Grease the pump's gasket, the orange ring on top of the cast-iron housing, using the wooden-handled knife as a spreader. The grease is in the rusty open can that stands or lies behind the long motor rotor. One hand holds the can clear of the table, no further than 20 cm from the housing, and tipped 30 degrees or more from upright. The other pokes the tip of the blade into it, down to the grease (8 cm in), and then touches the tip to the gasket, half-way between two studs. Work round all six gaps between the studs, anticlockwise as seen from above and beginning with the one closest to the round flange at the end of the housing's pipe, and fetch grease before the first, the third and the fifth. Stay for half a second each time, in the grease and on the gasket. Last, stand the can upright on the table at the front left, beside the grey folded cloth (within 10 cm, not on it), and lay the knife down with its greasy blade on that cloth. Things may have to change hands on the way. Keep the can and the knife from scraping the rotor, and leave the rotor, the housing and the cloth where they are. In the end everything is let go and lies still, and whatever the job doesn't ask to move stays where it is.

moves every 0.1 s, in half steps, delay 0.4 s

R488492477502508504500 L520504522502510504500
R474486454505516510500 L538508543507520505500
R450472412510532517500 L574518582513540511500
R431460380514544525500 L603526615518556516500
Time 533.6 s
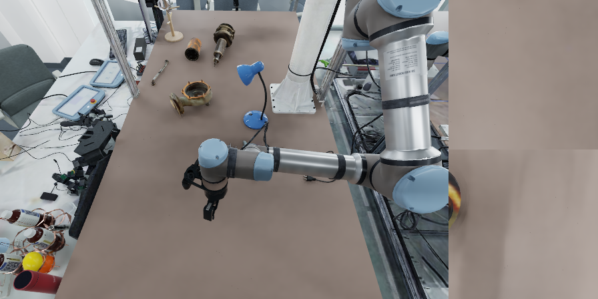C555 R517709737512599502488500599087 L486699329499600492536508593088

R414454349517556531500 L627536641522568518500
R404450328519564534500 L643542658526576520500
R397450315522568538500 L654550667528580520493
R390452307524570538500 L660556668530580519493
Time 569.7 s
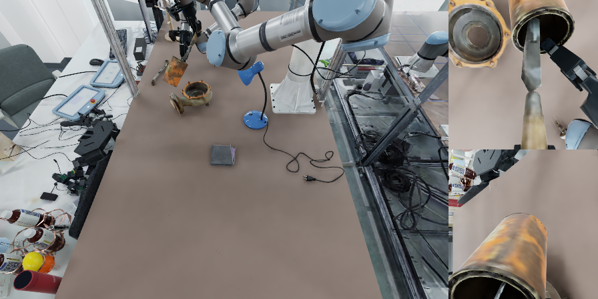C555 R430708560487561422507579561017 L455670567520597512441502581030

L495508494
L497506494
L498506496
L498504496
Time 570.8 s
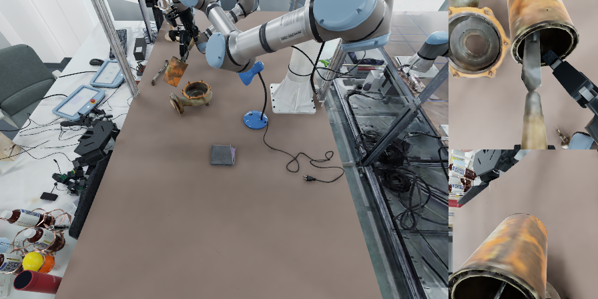C555 R430708560487561422507579561017 L452673564520597512441502581030

L515484509
L530466519
L556434539
L582406561
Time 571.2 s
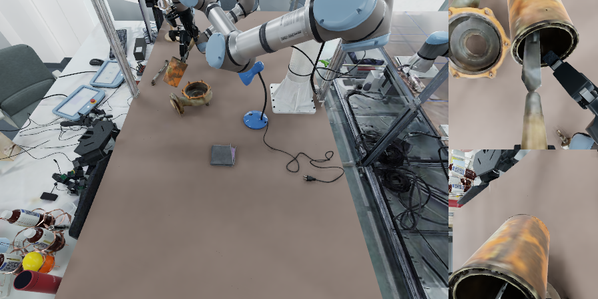C555 R430708560487561422507579561017 L452673564520597512441502581030

L606380583
L621364591
L622414563
L620470533
L604544490
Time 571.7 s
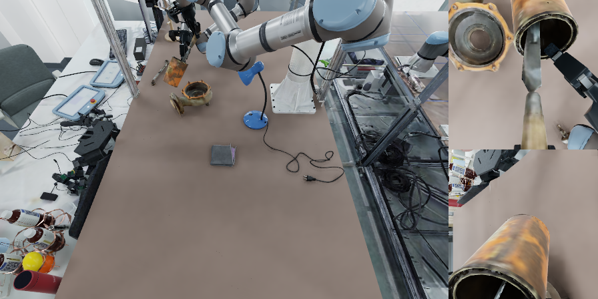C555 R430708560487561422507579561017 L458666568520597512440503580030

L586602456
L568642435
L558660428
L543654444
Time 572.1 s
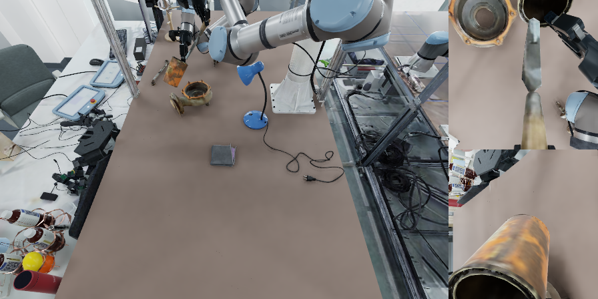C555 R430708560487561422507579561017 L472657574520597512441502580030

L533640461
L522608478
L515580491
L510550499
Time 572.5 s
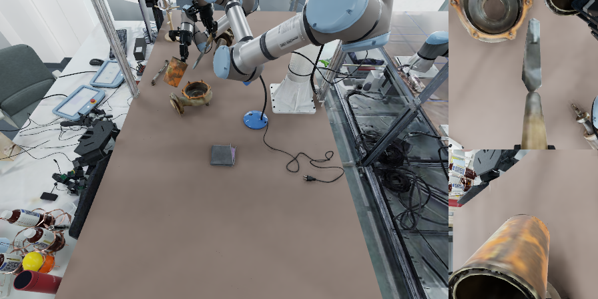C555 R430708560487561422507579561017 L479675566520597512441503580030

L508530503
L506516503
L507508505
L507502505
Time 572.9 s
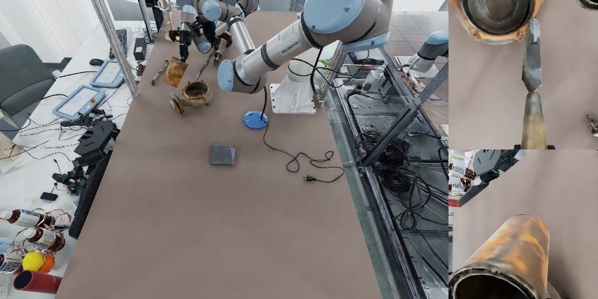C555 R430708560487561422507579561017 L481687563520597512441502580030

L507500505
L504498504
L504498504
L502496502
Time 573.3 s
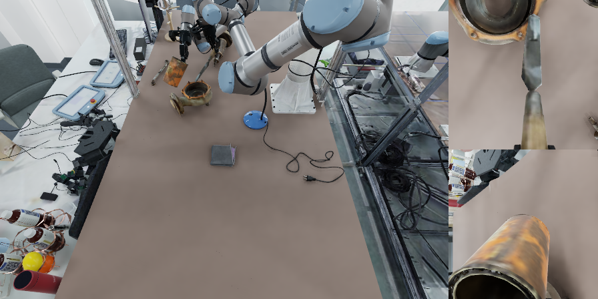C555 R430708560487561422507579561017 L481689563520597512441502581030

hold
L500496500
L500496500
hold
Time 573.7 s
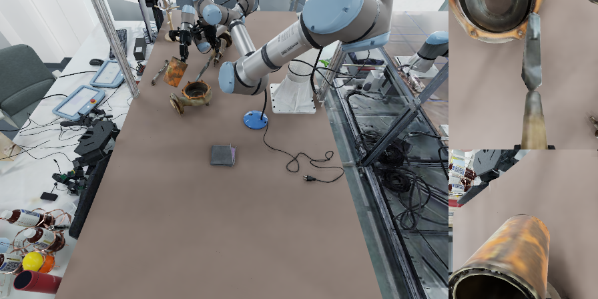C555 R430708560487561422507579561017 L482690564520597512441502581030

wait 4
L498476500
L498454500
L472434480502500498490
L446422461
L416448435504500496490
L394478417505500493490
L411522430505500493490
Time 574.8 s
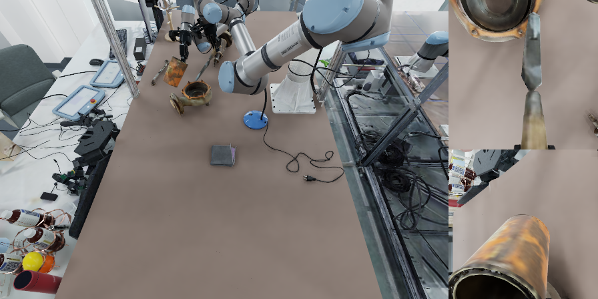C555 R430708560487561422507579561017 L482686564520597512441502581030

L433560444
L459566466
L478562480
L489546489
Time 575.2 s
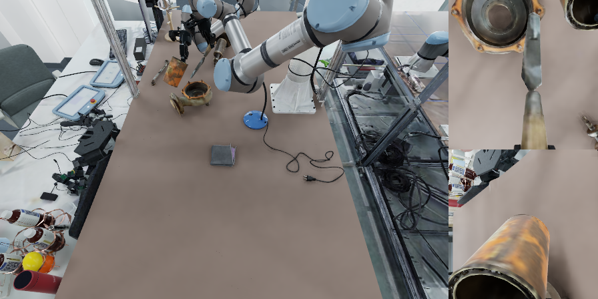C555 R430708560487561422507579561017 L472680557522597514441502581030

L493530493
L500520496
L502514496
L502510496
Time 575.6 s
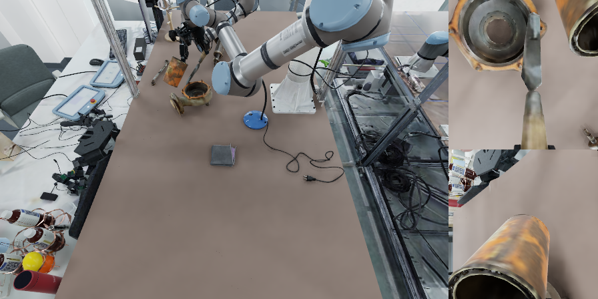C555 R430708560487561422507579561017 L467687553523596515441502581030

L502510496
L502508498
L502506498
L500504500
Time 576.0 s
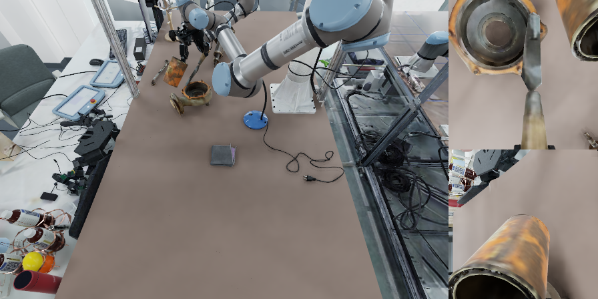C555 R430708560487561422507579561017 L467688553523596515441501581030

hold
hold
hold
hold
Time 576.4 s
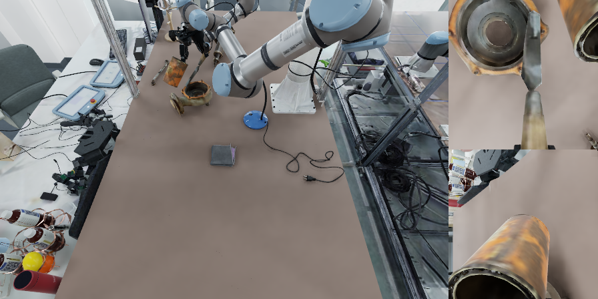C555 R430708560487561422507579561017 L467689552523596515441502581030

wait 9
L500472498
L500444498
L505406471498508504490
L511374445499514508490
L524406393497530514490
L534444348496542520490
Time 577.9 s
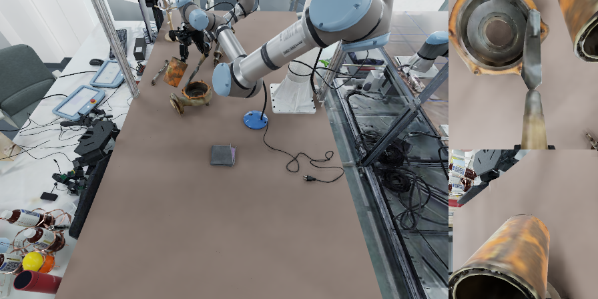C555 R430708560487561422507579561017 L467688552524596515441502581030

R499476484504500498490 L541494311494552527490
R497452470508500495490 L545528291495558529490
R495408442515502489490 L548546281493560531490
R493370420519504484490 L550556276493562531490
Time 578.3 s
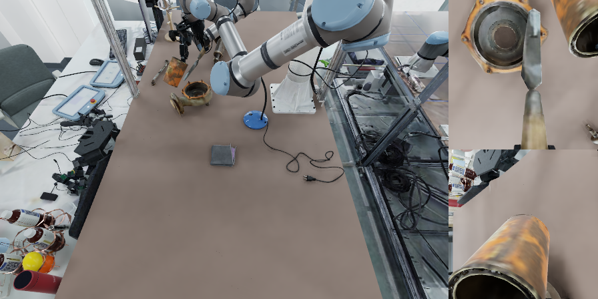C555 R430708560487561422507579561017 L469675545521597512448500585030

R495344400524506478490 L554562276495562531490
R499322380528506475490 L554564278495564531490
R509318363531506471490 L554566278497564530490
R519320354533508469490 L554566280499562530490
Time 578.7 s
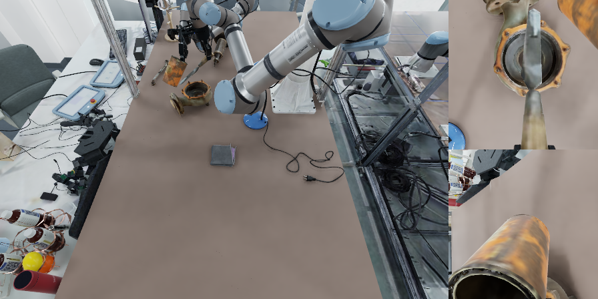C555 R430702555489565425510576564017 L474678520511599506470497595030

R537340338537508466490 L554568280501562530490
R556358326541510462490 L554568282501562528490
R584410322541510462490 L554570284503562528490
R611460315541508460490 L554572284505562528490
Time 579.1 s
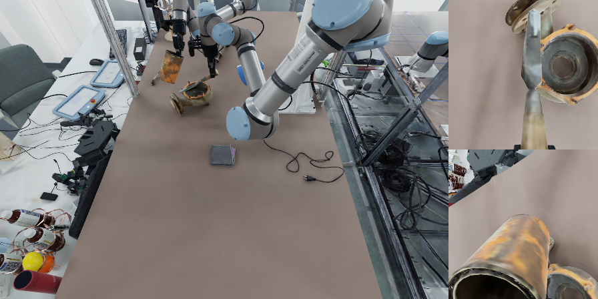C555 R429681540494574433519566572017 L480686493499600503497496600030

R631518327537508462490 L555574286509562527490
R640564340535506467490 L557576286511562527490
R643598354531506469490 L557578288513560527490
R644620364529506471490 L557578288513560527490
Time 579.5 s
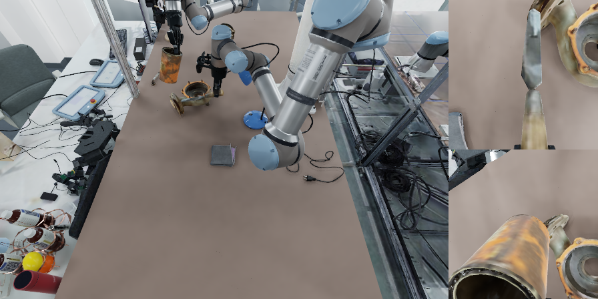C555 R436667519504585447532550581017 L486695467488599506523497597030

R630642382526506476490 L557580288514560525490
R615656397522506478490 L557584286516560525490
R585668424517504484490 L557586286516560525490
R561676446511502489490 L556586284518560522490
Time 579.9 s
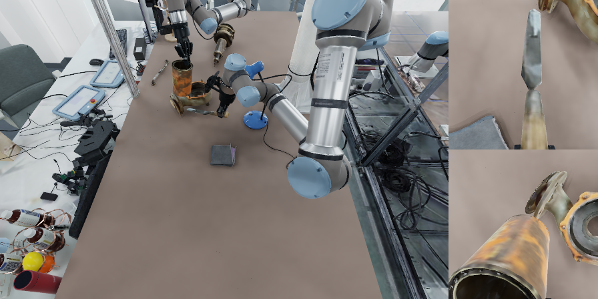C555 R452675500515590459540533586017 L492705442480597515547496588030

R539660466507502493490 L558586284518560522490
R524644480 L558586284518560522490
R515602489 L559590290518558522490
R507564493 L558596298518556522490
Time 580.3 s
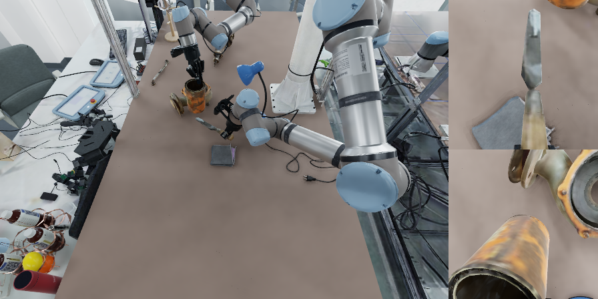C555 R465694489522592466544522587017 L498716418475593527568497573030

R506534495 L547612339514544517490
R504516496 L537626380509532513490
R502508498 L523618428507520507490
R502502498 L514608459504512504490
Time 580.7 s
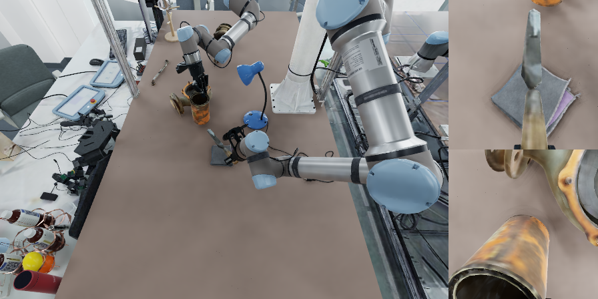C555 R467710487523592468545519587017 L504727393475588541584499554030

L508578479502506502490
L505550489
L504528496500502500526
L502514498500500500526
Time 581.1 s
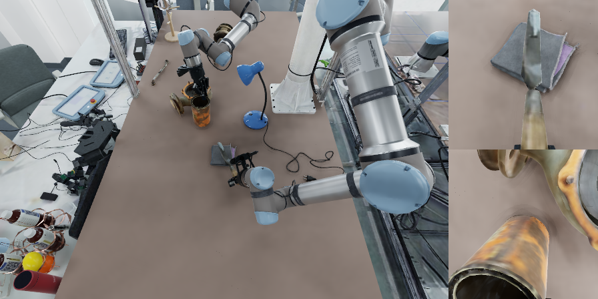C555 R468712487523592468545519587017 L508741379477585547591501542030

L502506498500500500526
L502502498500500500526
L500500498500500500525
L500500500500500500511
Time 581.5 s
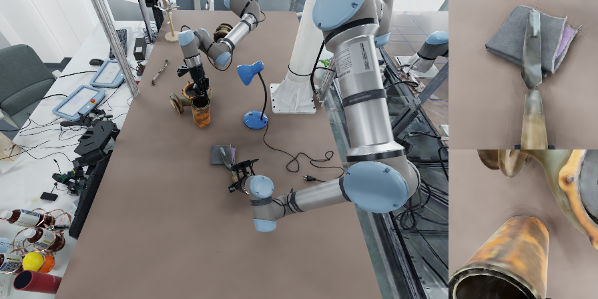C555 R468712486523592468545519587017 L508747378477585548591501541030

hold
hold
hold
hold
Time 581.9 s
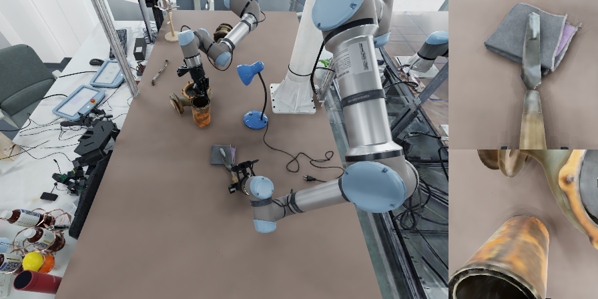C555 R468712486523592468545519587017 L508747378477585548591501541056

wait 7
R500518500 L503472492
R500534500504500498490 L505446487
R500542500 L503398494494510501500
R502544498 L502362502486520501500
R504532496 L488362539472544505500
R504522498 L475374573460566506500
R504512498500500500528 L463394604452582506500
R504508498500500500528 L457408620446594507500
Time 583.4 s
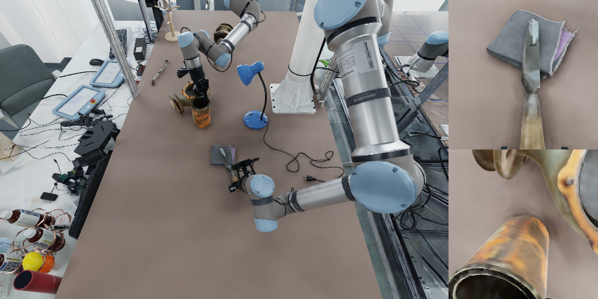C555 R467715487524592469545518588017 L508739377478585548592502539056

R504508498500500500528 L452418631445598509500
R504508500502500500528 L450422637443602509500
R500480504502500498525 L447426639443602513500
R495450509502500500509 L447428641443604517500
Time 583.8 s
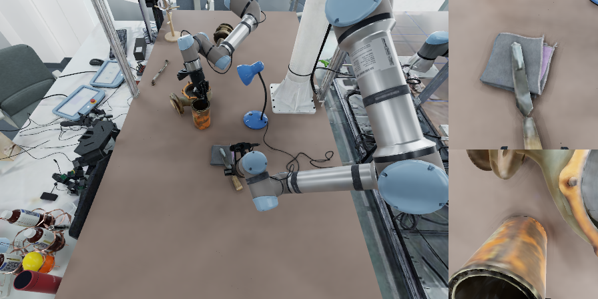C555 R467717486524592469545518588016 L505725386487592537599509512056

R484404522 L443432644446604523500
R473362533 L441434646448604529500
R466348571500500500509 L437438646453604534500
R466342606500500500509 L433440649456604540500
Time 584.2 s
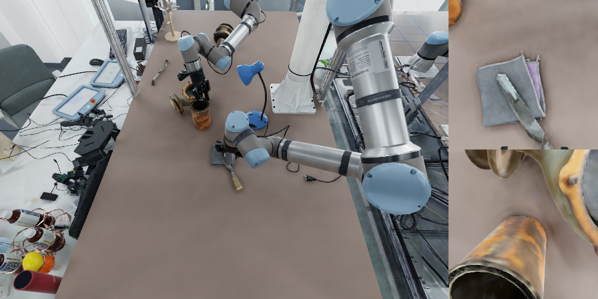C555 R468717486524592470545517588044 L498717403494598518594512468056

R471356643500500500524 L431444649462604546494
R478370673500500500524 L430446651466604549494
R485388686500500500533 L428448651473604555492
R490400692500500500529 L426452651477604556490
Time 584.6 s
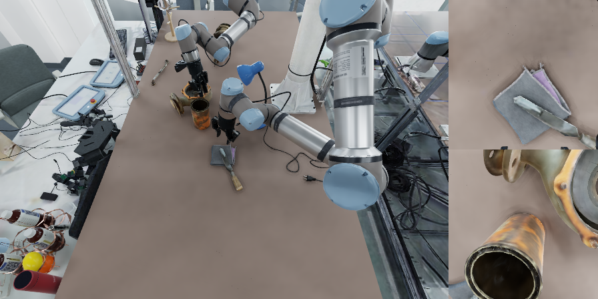C555 R465701491524592470545517588044 L490709420485599501570511429056

R493418667500502500527 L424452654479602558492
R495432643500502500520 L424454654481602560500
R495454599500502500513 L415480646483594556495
R496470565500500500506 L405504641487588551500
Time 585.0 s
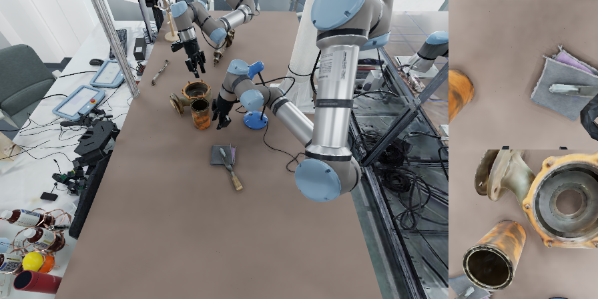C555 R462686511524592470544517588068 L481703438464593499530511405050

R497484536 L410530611489564537500
R498492520 L417548584492544527500
R499496512 L442544551495524514500
R499496508 L463532530499512508500
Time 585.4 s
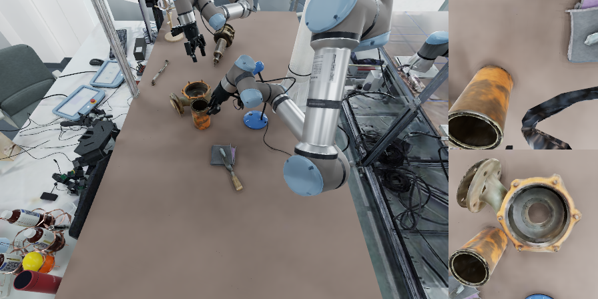C555 R462678526524592470545517588088 L471699456445583512487506401046

R499498506 L481520516498506504500
R498498504 L491510509
L496506504
L498504504
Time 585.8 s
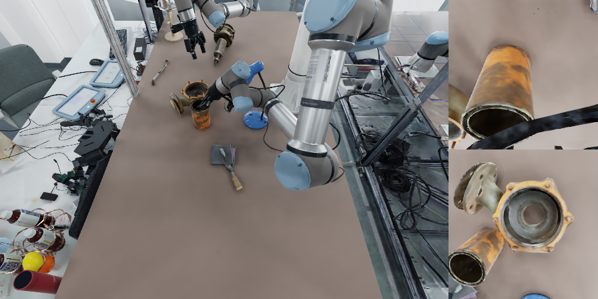C555 R462678528524592470544517588088 L462703465440577520469501405044

hold
hold
hold
hold
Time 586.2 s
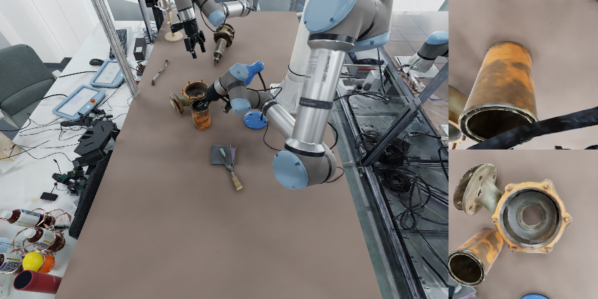C555 R462677529524592470545517588088 L461705466439577520468500405044

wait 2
L488518497
L476536496
L466556499
L462568501
L460572504
L462574505
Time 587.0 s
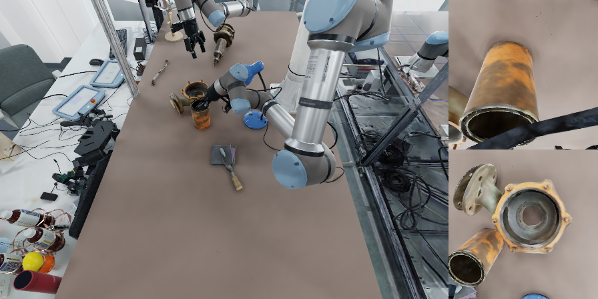C555 R461677529524592470545517588088 L460706466439577520468500405044

L472556505
L480538504
L490522503502500500460
L494512503502500500460
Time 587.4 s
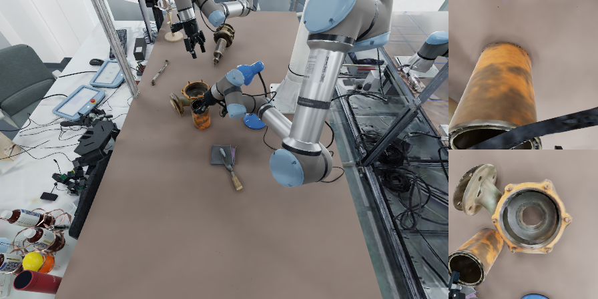C555 R461677529524592470545517588088 L456714467439577520468500405044

L498506502502500500460
hold
L500502500500500500464
L500500500500500500478
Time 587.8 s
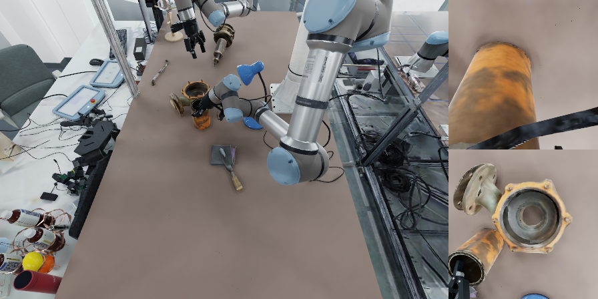C555 R462677529524592470545517588088 L454719467439577520468500405044

L500500498498500500483
L500500498498500500483
L500500498498500500483
hold
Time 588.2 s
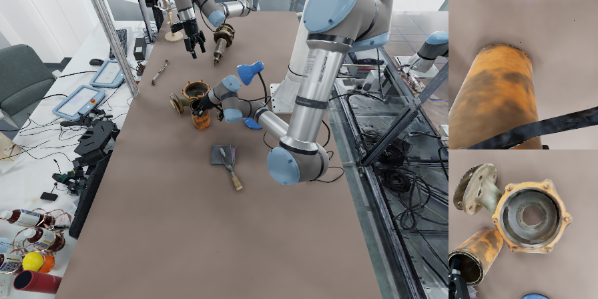C555 R462677529524592470545517588088 L454719467439576521468501405018

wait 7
L502478496
L502454496
L524432478500502500490
L544412460500504500490
L578430429500508500490
L605452402500512500490
L614468385500516500490
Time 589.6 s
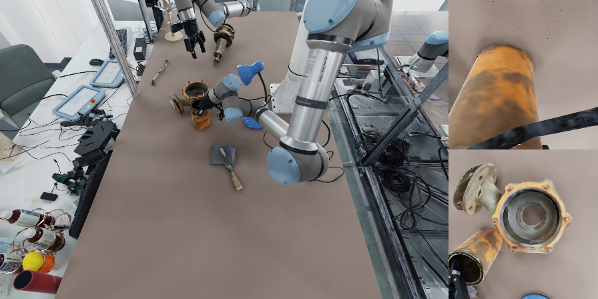C555 R462677529524592470545517588088 L454717467439577520468500405017

L617476377502518500490
L589498401502514502490
L564520428500510502490
L538522458500506502490
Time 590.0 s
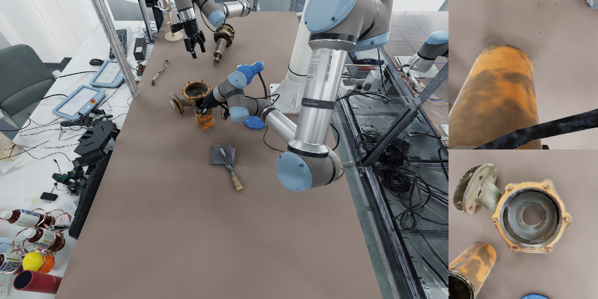C555 R462677529524592470545517588088 L464710458440577523465500406017

L520518478
L509512487
L503504494
hold
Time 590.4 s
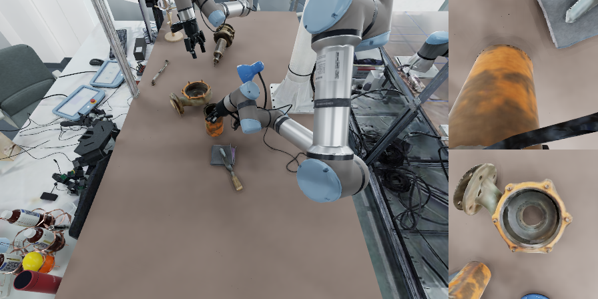C555 R462677529524592470545517588088 L474710447442577526459500409017

hold
hold
hold
hold
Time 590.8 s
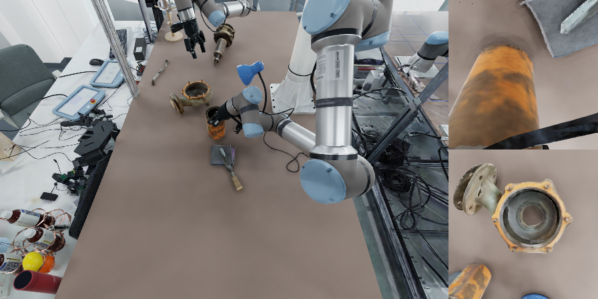C555 R462677529524592470545517588088 L475712445441577527459500409017

hold
L504512500504500496490
L508528499505500491490
L508536497505500489490
L506540497503500492490
L502530498501500494490
L500522500
L500514500500500498527
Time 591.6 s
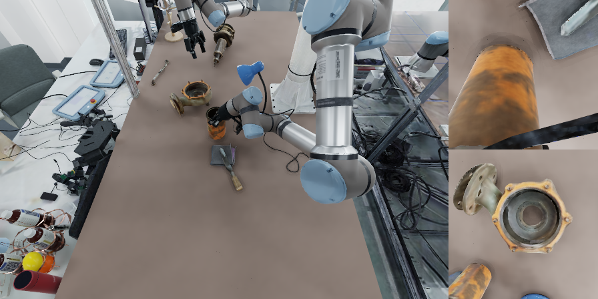C555 R462677529524592470545517588088 L476714445443577527459502409017

L500508500500500500527
L500504500502500500527
L500504500502500500527
L500504500500500500525
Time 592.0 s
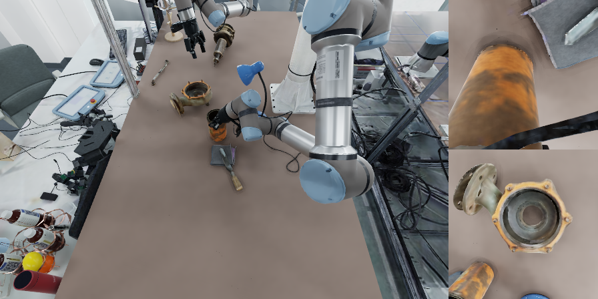C555 R462677529524592470545517588088 L476717445445578528459503409017

L500504500500500500510
hold
hold
hold
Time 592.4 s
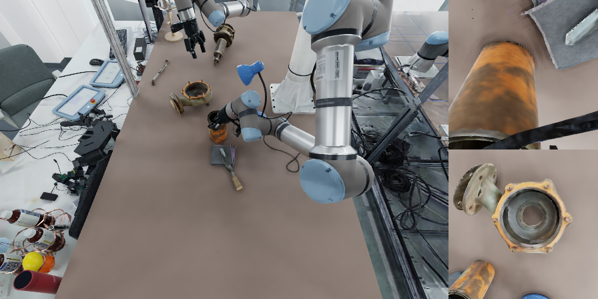C555 R462677529524592470545517588088 L476717445444578528459504409044

hold
hold
hold
hold
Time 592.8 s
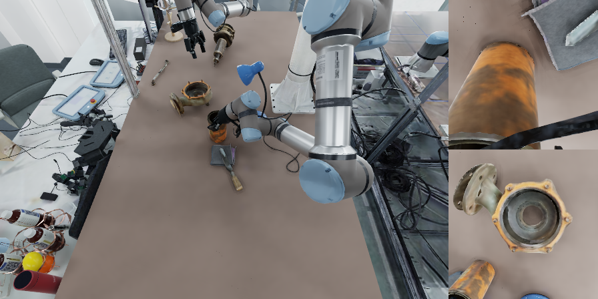C555 R462677529524592470545517588088 L476718445444578528459504409044

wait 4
L508478495
L513456493
L529420483
L538388476
L550368471500500500527
L557356469500500500527
L554370471500500498540
L548386474500498498540
